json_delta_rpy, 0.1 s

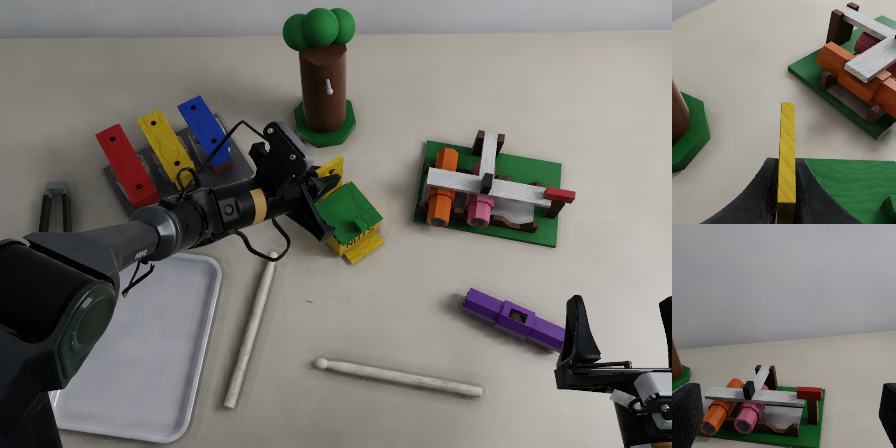R 182 -301 228, 100 2 -6, 1 -100 -9, 95. L 415 13 93, 51 -69 -51, -80 -60 0, 6. Camera -2 1 856, 41 0 -91, 0 -100 0

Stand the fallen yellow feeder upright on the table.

{"left": {"position": {"x": -0.3, "y": -0.4, "z": 0.2}, "grip": 0.00}}
